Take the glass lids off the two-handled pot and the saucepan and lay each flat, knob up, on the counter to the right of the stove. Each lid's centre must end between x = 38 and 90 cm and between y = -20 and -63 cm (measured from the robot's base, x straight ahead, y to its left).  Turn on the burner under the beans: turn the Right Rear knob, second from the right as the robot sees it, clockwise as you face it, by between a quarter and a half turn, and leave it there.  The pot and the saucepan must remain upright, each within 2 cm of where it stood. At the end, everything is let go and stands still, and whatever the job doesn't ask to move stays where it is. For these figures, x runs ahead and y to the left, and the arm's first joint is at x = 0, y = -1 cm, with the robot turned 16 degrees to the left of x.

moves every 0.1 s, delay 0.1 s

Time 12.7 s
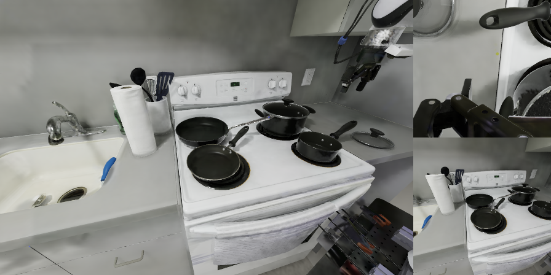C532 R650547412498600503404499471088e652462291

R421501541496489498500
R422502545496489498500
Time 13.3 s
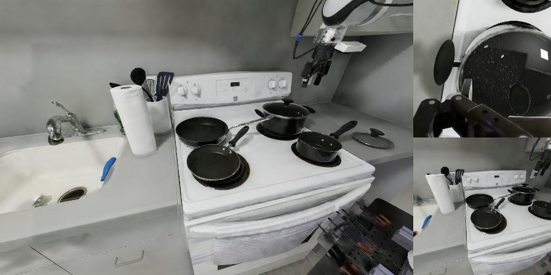C532 R617545427498600503411500455088e641467307

R464507533497493498500
R481507522497496498500
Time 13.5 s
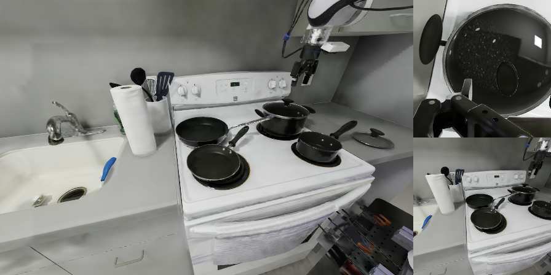C532 R607545434499600502413500450088e637471315

R493506512497498498500
R498504506497499499500
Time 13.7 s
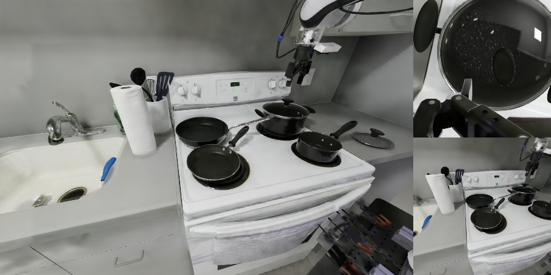C532 R606546436499600502414501449088e635473318

R499503504
R500504503
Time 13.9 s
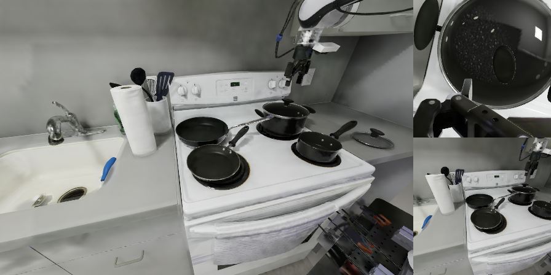C532 R606545436499600502414500449088e635473318

R500506503
R500506503
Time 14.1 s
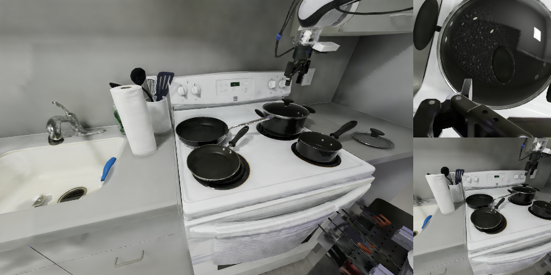C532 R606545437500600500414500448088e634474319

R500504502
hold
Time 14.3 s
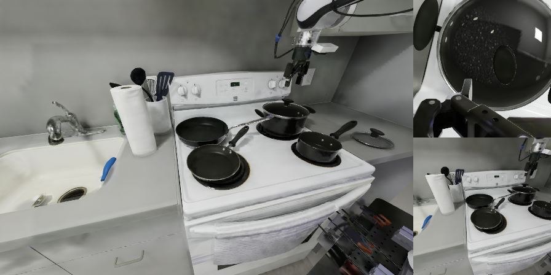C532 R606547437500600500414500448088e634475320

hold
R500498498
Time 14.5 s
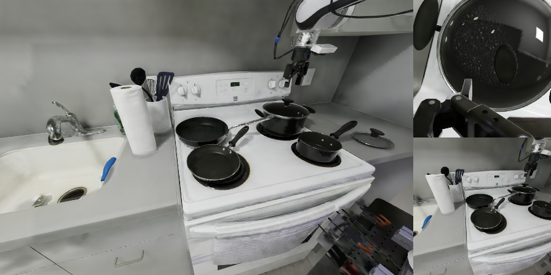C532 R606547438500600499414500448088e634475321

R500498498
R500499498
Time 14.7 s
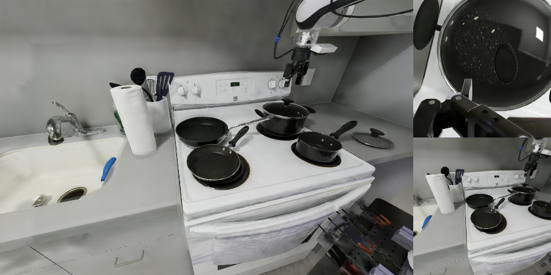C532 R606547438500600500414500448088e634475321

R500499498
R500499498
R500499498
R500499498
R500499498
R499510497500497500483
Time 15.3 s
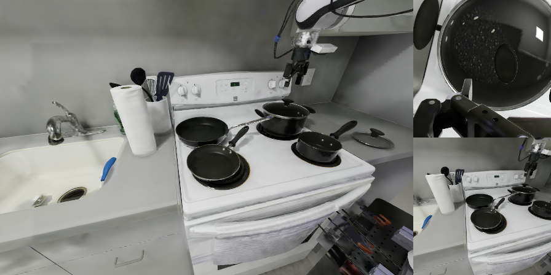C532 R606546438500600500414500448088e634475321

R498521497500494500483
R497535497500490500486
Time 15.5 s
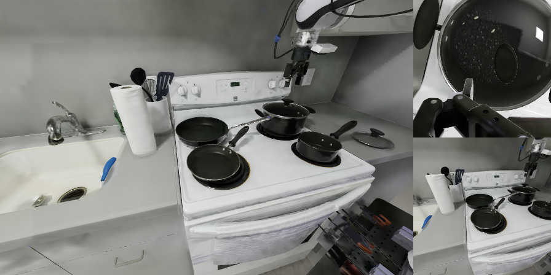C532 R606547437500600499415500447076e634475321

R496546499501488500495
R496548501502489500500
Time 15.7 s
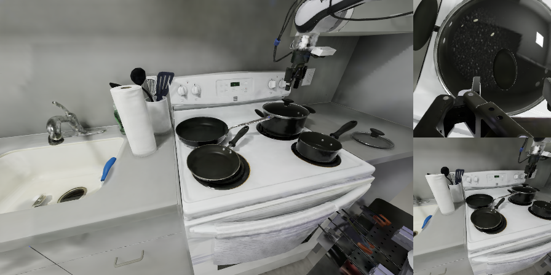C532 R606551436500600498418499443071e634475321

R496547503502491501500
R497538503503494501500
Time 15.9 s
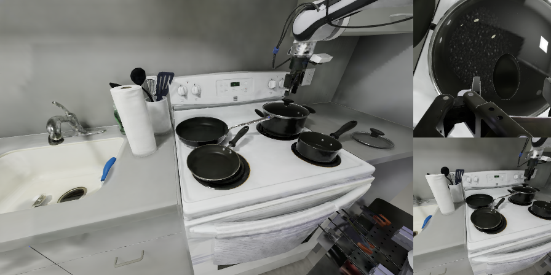C532 R606559436501600498422499438071e633475321

R497531504503497501500
R497520504503498501480
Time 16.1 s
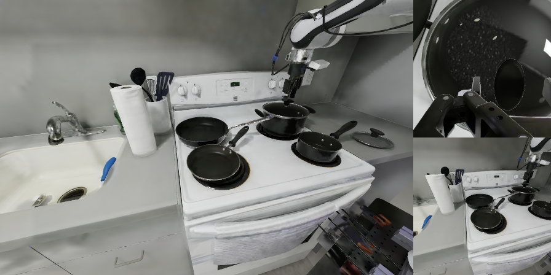C532 R606564436501600498423499436071e633476322

R496512504503499501480
R495507504503499501482
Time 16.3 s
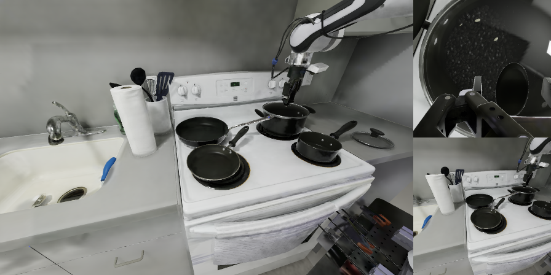C532 R606565436501600498423499436064e633476322

R495506504502499501492
R496505504
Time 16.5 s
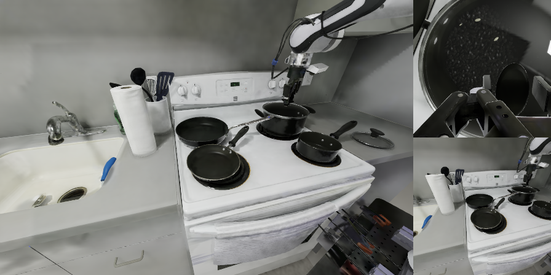C532 R606565436501600498423499436051e633476322

R496505504
R497505503
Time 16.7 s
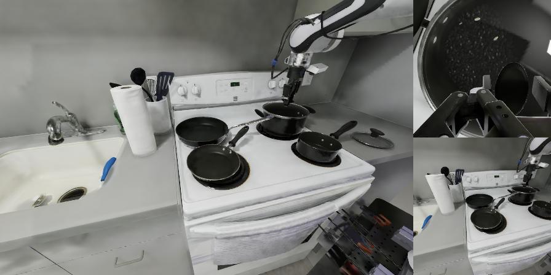C532 R605565436501600499423500436051e633476322

R498505502
R500503502
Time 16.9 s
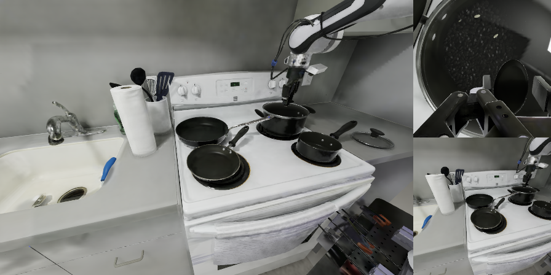C532 R605566436500600499424500435051e633476322

R501502501
R502500501
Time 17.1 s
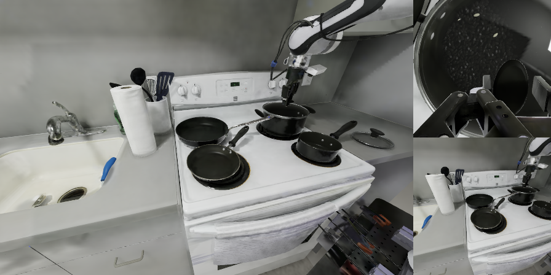C532 R604567437500600500424500435051e633476322

R501499501500501500460
R500499500500500500460
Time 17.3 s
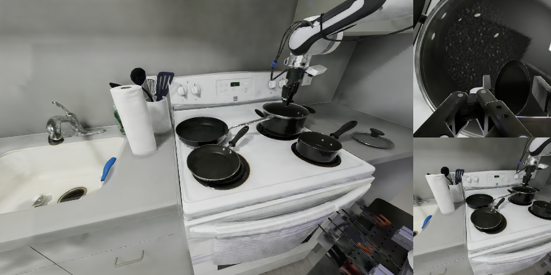C532 R605567437500600500423500436048e633476322

R499499500500500500460
R499499500500500500461
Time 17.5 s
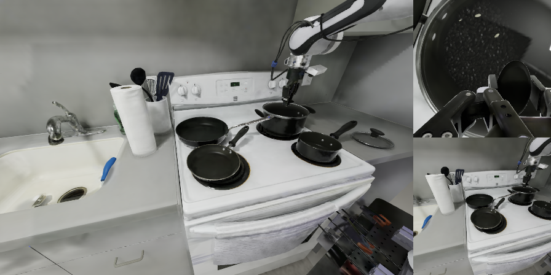C532 R605567437500600500423500436036e633476322

R499499500500500500464
R499499500500500500464
